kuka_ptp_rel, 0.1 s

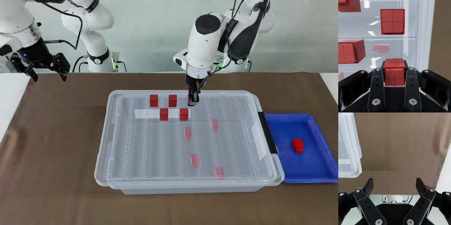R joints 4 -1 -4 -92 -1 87 1, 534 -402 354, -8 -1 -100, 2 -100 1, 88. L joints -16 9 -22 -103 1 111 56, 500 74 203, -4 -2 -100, -100 2 4, 32. Camera 1062 -44 886, -59 4 -80, 2 100 3

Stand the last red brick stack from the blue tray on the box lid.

L: PTP_REL {A1 -0.03, A2 -0.01, A3 0.02, A4 -0.04, A5 -0.05, A6 0.03, A7 -0.08}
L: GRIP(0.1)
